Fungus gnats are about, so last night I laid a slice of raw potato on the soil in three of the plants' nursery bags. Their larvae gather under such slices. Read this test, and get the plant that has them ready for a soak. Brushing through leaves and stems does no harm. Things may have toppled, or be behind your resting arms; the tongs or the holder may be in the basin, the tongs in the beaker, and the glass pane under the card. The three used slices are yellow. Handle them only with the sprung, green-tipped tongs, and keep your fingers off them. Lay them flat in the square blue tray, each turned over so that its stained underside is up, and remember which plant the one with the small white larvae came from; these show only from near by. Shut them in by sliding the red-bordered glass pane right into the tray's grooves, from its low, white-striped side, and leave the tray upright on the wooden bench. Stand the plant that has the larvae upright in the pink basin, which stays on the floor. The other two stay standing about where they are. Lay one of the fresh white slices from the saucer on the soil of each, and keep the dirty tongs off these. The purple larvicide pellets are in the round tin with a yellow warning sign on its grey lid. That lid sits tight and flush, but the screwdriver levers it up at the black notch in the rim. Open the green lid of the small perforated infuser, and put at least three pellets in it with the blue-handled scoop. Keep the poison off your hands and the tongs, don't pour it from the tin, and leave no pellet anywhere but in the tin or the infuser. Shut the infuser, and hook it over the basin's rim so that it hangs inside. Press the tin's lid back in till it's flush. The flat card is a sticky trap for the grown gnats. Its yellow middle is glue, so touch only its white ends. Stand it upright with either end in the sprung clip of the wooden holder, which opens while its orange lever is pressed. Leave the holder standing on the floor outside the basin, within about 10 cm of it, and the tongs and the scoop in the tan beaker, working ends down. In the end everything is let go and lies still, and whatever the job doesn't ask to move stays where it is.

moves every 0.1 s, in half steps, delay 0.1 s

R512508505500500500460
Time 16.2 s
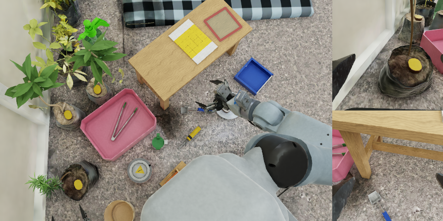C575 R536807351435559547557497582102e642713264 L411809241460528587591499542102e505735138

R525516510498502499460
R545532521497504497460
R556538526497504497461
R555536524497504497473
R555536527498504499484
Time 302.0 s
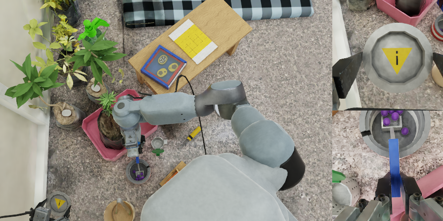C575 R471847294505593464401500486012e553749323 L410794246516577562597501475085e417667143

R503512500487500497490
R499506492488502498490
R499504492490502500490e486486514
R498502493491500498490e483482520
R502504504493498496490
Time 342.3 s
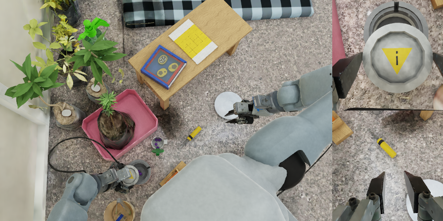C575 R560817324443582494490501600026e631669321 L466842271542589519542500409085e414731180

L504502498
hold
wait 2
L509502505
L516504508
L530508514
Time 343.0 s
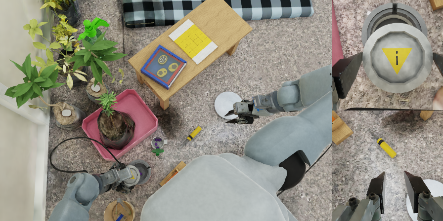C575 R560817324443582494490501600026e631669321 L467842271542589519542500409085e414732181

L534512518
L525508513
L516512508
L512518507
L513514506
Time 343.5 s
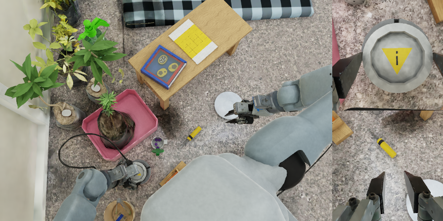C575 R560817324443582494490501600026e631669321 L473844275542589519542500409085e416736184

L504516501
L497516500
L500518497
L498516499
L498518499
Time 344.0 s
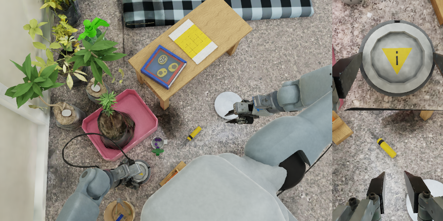C575 R560817324443582494490501600026e631669321 L475848275542589519542500409085e418738186

L498514499
L498510499
L498506499
L498504499
hold
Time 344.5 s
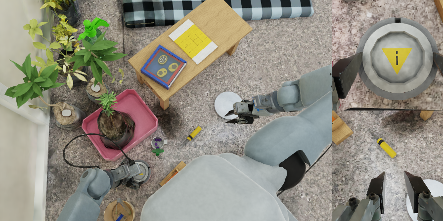C575 R560817324443582494490501600026e631669321 L475850275542589519542500409085e419739186

hold
hold
L498502499500502500514
L498502499500502500509
L498502499498500499506
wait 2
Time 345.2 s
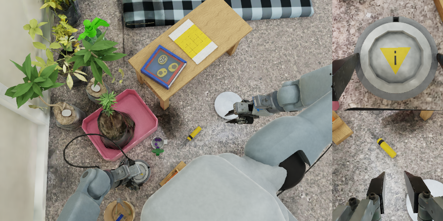C575 R560817324443582494490501600026e631669321 L475850275542589519542500409094e419739186

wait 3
L500494500
L500490500
L502480501
L503472503
L503474503
L503480503
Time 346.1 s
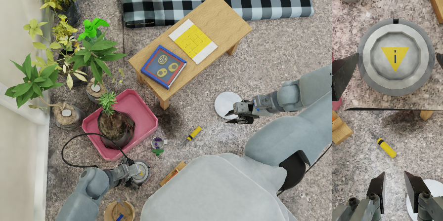C575 R560817324443582494490501600026e631669321 L474847275542589518542499409094e418738186

L504488501
L504494501
L503496500
hold
L503496500
L503496500
hold
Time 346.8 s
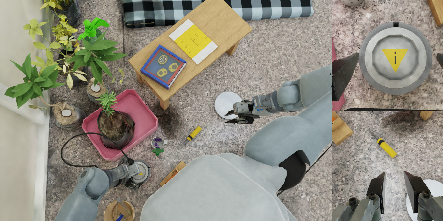C575 R560817324443582494490501600026e631669321 L475845275542589519542499409094e417737185

hold
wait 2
L502502501496500507460
L503502503494500513460
L511498506494504516460
L510500503493504518460
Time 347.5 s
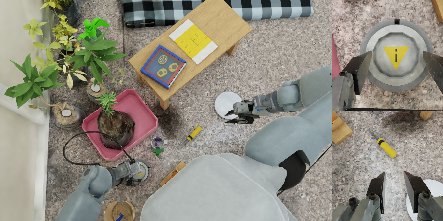C575 R560817324443582494490501600026e631669321 L474846275536592516542499409059e417738187

L510500503492502519460
L510500503492502519465
L512498505492504519480
L509500505492504519493e549548507
L509502505496502515500e575564479
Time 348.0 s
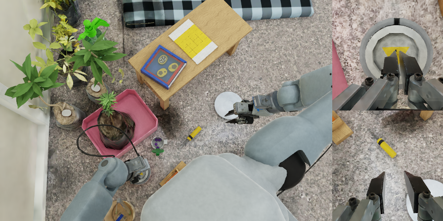C575 R560817324443582494490501600026e631669321 L474846276516598507539500408003e421742195

L517506501496496507500
L510512498
L507514501
L498516499
L499512502e533520485
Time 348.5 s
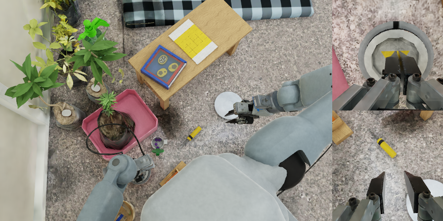C575 R560817324443582494490501600026e631669321 L476848276513599506541500409003e432751192

L502510501e539524481
L505510497
L501510498
L500510500
L499510502e530516489
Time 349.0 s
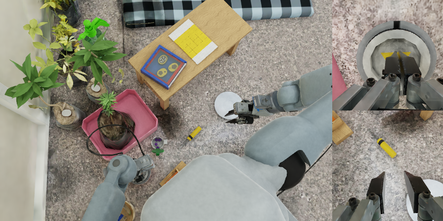C575 R560817324443582494490501600026e631669321 L476850276513599506541500409003e437754189

L499512502e537518486
L504512498
L504512495
L504514495
L501512498e528512492
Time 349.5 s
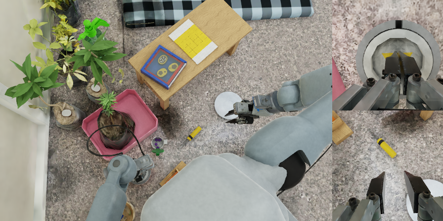C575 R560817324443582494490501600026e631669321 L476851276513599506541500409003e441756188

L500514497e532514490
L500500500500500500500
L500500500
hold
hold
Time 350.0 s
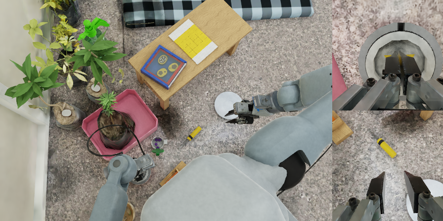C575 R560817324443582494490501600026e631669321 L476851277513599507540501408003e444757187

hold
L500490500
L500478500
L506458505503500497500
L512446507504500493500e506500487
L535450521508502481500e520506482
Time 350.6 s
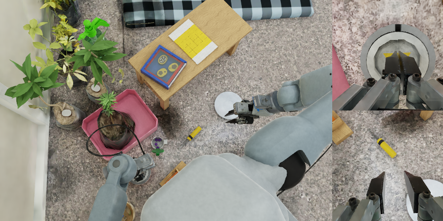C575 R560817324443582494490501600026e631669321 L477846277514599506540500408003e443757186

L556460530513502472500
L564468532514502467500
L563472531515502466500
L536484519509500479500
L517508514503498490500
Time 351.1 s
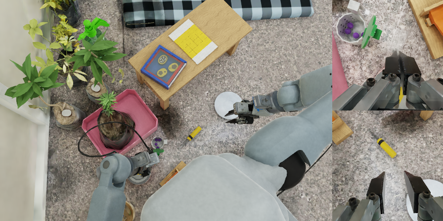C575 R560817324443582494490501600026e631669321 L491837284539591516537500407003e448759184

L520520519506500489500
L514524530504500493500
L500522534e494504539
L496510551e488504552
L494506555
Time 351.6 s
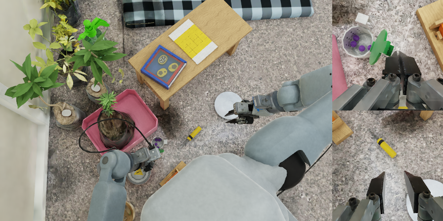C575 R560817324443582494490501600026e631669321 L493840290544588518537500407003e450760189

L498506553
L497510547
L498516537
L499520530e491496536
L497516516e484494523
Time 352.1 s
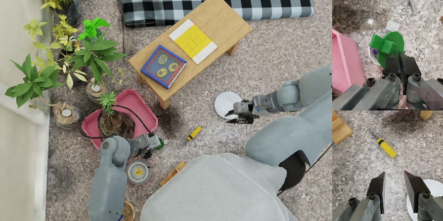C575 R560817324443582494490501600026e631669321 L493842302544588518538500407003e450761200

L497518510
L498518509
L499518507
L501512506
L500512503
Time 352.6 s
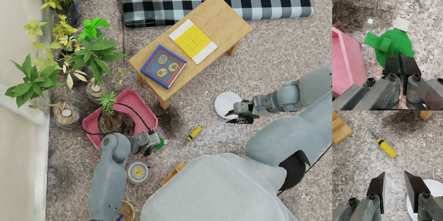C575 R560817324443582494490501600026e631669321 L493846304543588518537500407003e449761204

L500514503e491496508
L500514503e488494508
L497512500
L498510499
L498506499
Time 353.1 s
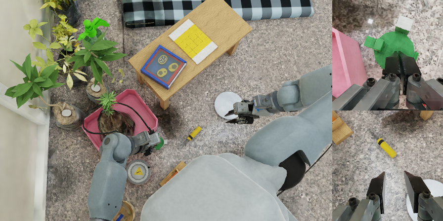C575 R560817324443582494490501600026e631669321 L493849305544588518537500407003e448760205

L498506499
L498506499
L498506499
L498506499
L498506499
L498506499
L498506499
L498498499500500500533
L498488499500500500533
L501468496498502499525
